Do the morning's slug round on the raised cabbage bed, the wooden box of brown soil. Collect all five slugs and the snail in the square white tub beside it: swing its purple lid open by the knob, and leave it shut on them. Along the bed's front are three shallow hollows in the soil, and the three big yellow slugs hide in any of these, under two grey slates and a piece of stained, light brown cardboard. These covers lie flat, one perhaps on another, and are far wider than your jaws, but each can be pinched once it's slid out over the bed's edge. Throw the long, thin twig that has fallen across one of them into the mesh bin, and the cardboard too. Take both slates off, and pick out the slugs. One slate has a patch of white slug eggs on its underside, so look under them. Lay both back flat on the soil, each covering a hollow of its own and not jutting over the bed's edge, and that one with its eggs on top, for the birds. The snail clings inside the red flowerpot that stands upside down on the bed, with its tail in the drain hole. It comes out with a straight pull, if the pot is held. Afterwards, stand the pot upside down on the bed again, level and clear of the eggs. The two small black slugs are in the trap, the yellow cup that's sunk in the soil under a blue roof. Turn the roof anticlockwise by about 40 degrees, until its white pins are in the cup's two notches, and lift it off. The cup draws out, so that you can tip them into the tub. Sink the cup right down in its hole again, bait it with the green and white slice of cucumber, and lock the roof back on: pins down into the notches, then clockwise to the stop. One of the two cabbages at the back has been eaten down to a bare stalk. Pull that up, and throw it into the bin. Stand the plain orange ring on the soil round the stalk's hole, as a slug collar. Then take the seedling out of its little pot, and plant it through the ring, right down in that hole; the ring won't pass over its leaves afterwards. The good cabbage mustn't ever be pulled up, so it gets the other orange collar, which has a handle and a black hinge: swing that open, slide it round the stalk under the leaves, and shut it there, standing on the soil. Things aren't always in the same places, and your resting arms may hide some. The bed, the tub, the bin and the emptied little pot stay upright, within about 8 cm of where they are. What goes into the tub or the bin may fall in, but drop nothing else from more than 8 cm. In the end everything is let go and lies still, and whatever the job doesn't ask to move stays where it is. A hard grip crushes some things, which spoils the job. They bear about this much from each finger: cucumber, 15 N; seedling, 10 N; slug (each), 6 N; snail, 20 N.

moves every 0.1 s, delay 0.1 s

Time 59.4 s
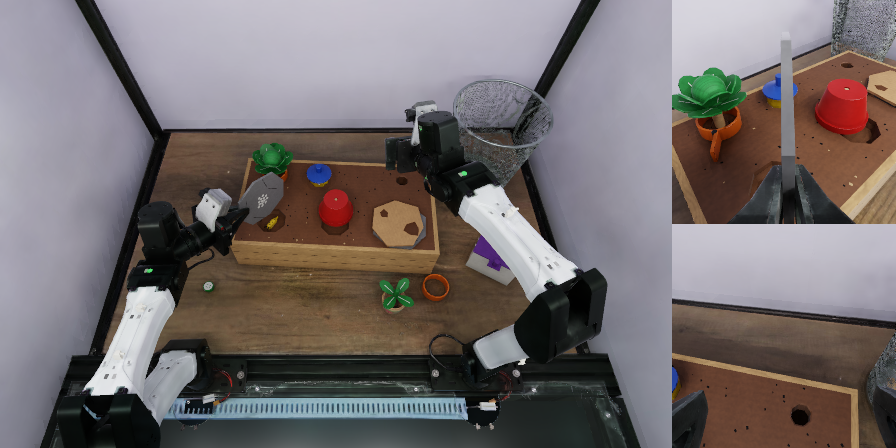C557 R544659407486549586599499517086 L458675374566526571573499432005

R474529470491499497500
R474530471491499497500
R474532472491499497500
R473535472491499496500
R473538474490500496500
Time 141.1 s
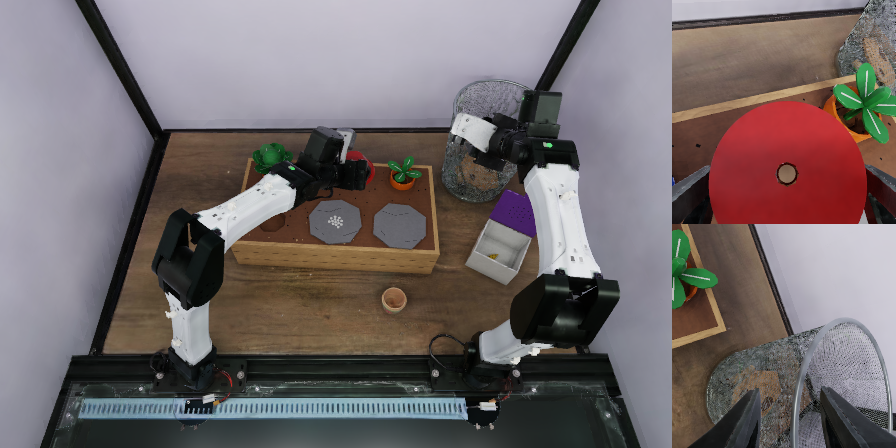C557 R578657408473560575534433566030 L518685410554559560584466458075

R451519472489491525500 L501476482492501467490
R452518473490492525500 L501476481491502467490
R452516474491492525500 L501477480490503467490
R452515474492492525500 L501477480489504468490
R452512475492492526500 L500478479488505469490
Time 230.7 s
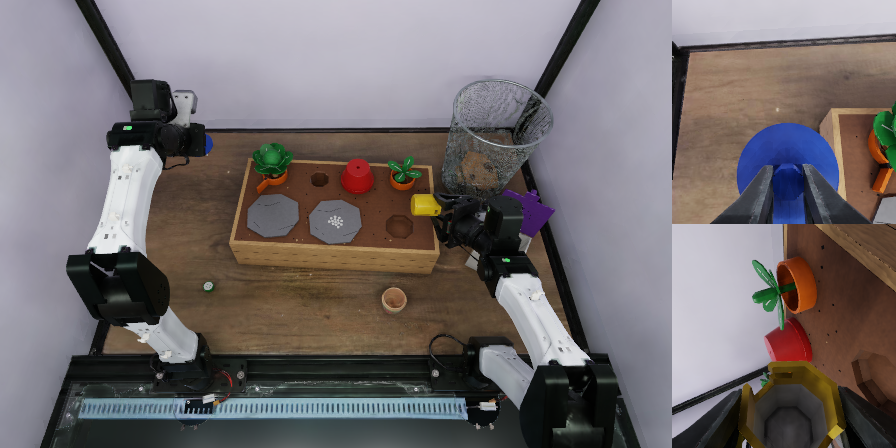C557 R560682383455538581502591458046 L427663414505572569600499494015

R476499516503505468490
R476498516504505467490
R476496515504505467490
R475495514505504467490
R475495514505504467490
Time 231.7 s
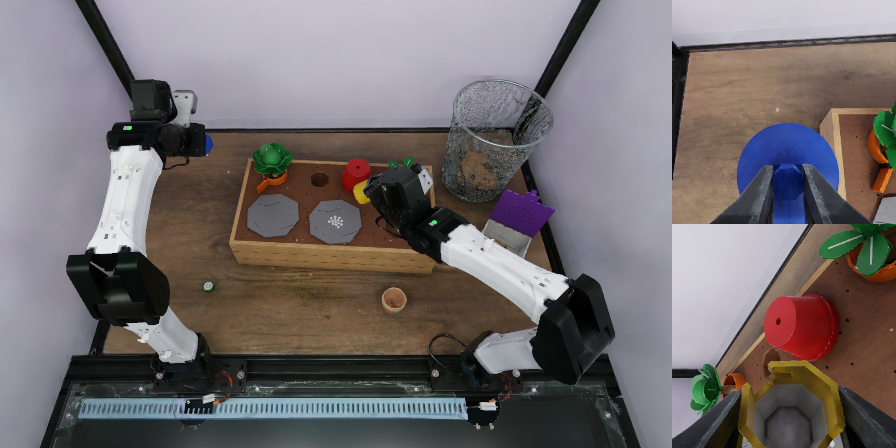C557 R527676392478552583559574470046 L427663414505572569600499494015

R478510525501496467490
R477511526501495467490
R475510526501494467490
R475510526501493467490
R475511526501492467490
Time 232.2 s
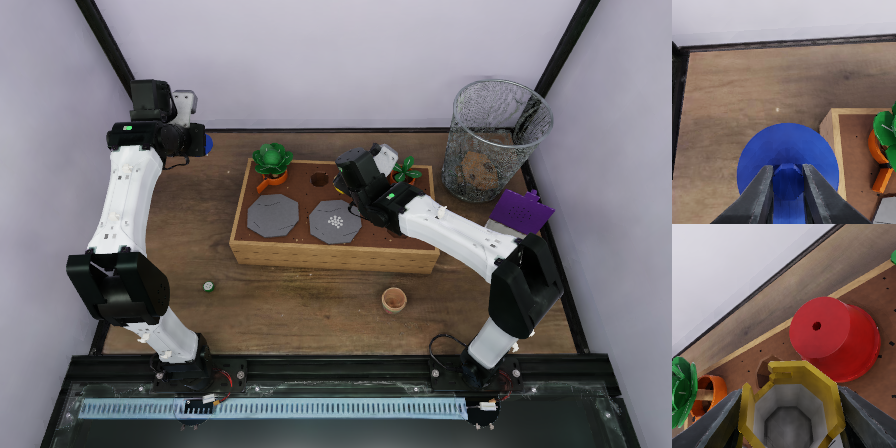C557 R515677402487556582581553476046 L427663414505572569600499494015

R475512526501492467490
R475513525500492467490
R475513525500492467490
R476514524499492467490
R477516524499492466490
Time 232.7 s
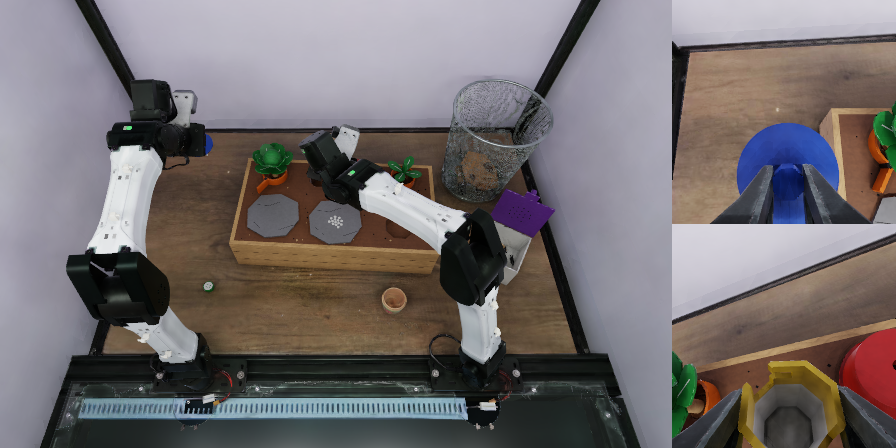C557 R501679414494557582595529487046 L427663414505572569600499494015

R486527519494494472490
R494539515490495477490
R504536505490498482490
R508526501492499486490
R507515498495499490490
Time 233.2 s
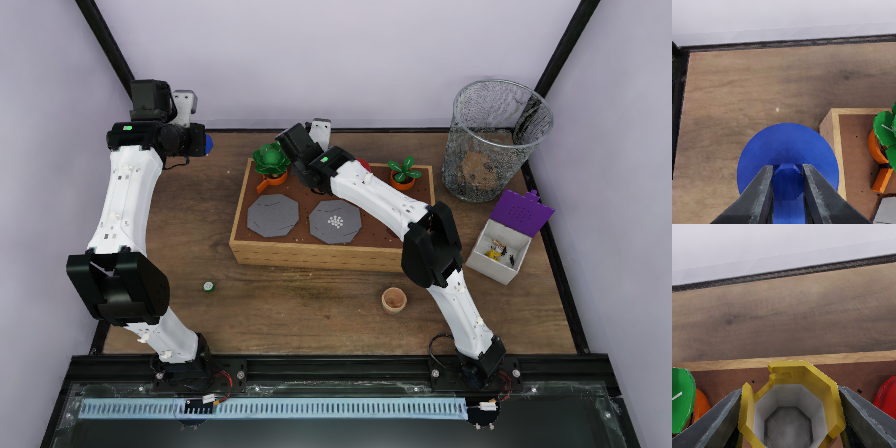C557 R494686421500563578599508494046 L427663414505572569600499494015

R506507499498499493490
R505510500499500494490
R505515500499500494490
R505518501499500494490
R505521501499500494490
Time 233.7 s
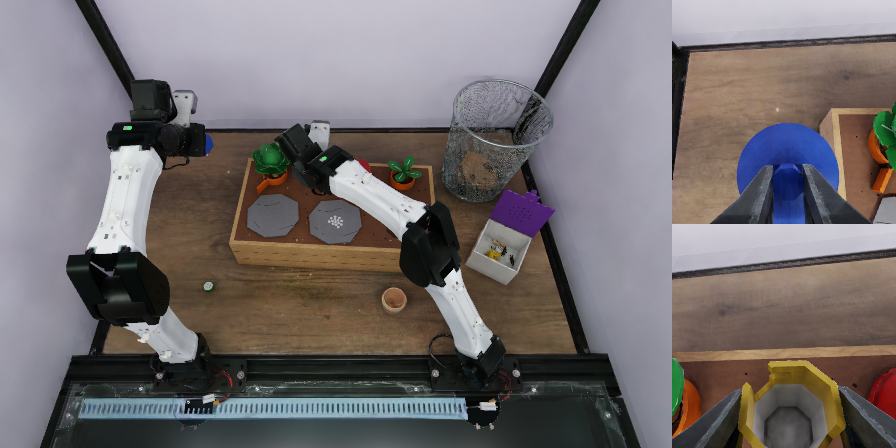C557 R494688421501565576600505495046 L427663414505572569600499494015

R504520502500500495490
R503519502501501496490
R503514503501501497490
R503509503501501497490
R503508505
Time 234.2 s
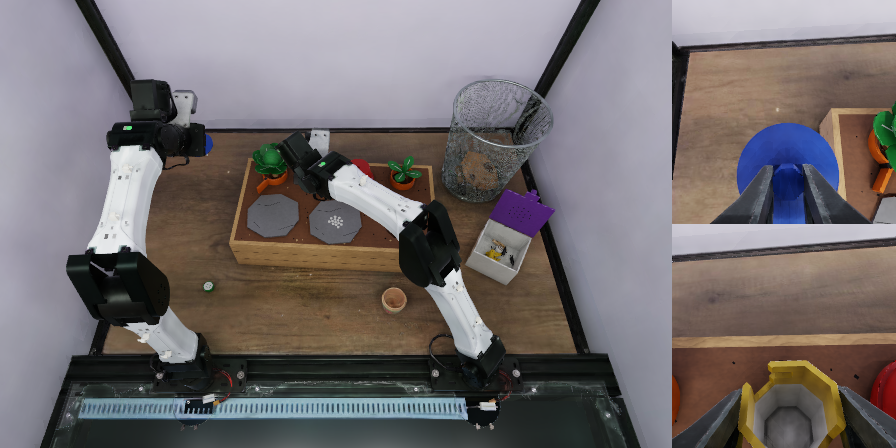C557 R495693420502566575600502495046 L427663414505572569600499494015

R503510507501501497490
R502512509501501497490
R502515511501501497490
R502514510501501497490
R501511507
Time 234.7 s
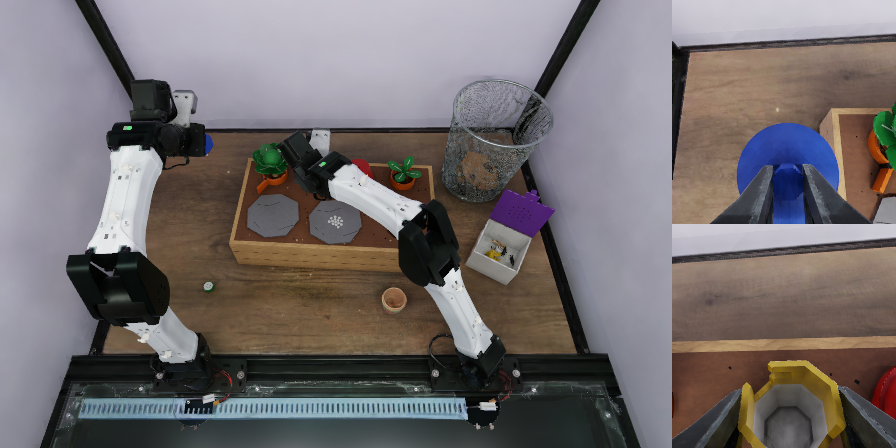C557 R495694421503566575600502494046 L427663414505572569600499494015

R499510502508500498490
R498510498515500497490
R500511497520501497490
R500510497521501497490
R500510499516501496490
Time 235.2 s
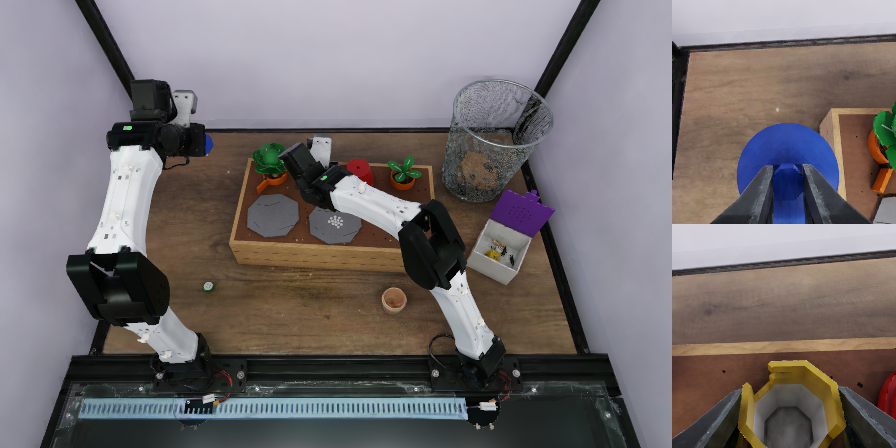C557 R496697421503556583600503494046 L427663414505572569600499494015

R500511500511501497490
R500510500507500497490
R501510500505500498490
R501510500505501499490
R501511500505501499490
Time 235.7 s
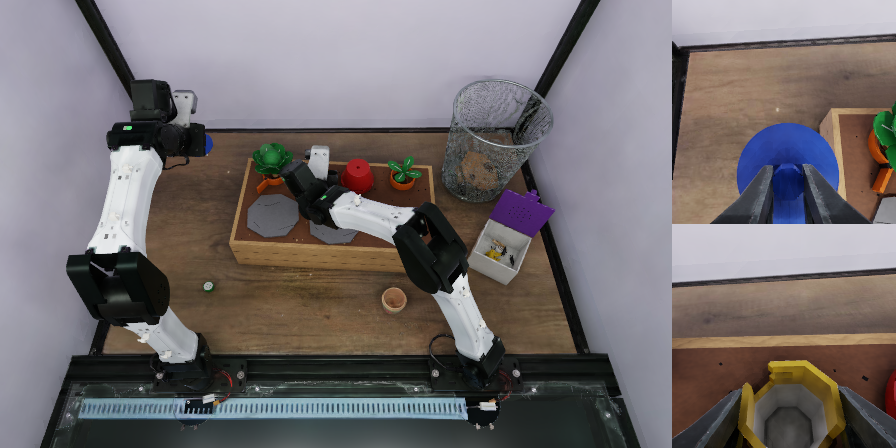C557 R495700420505547588600501494046 L427663414505572569600499494015

R501511499505501499490
R501510500504501499490
R501508500503500499490
R501507500
R501507500
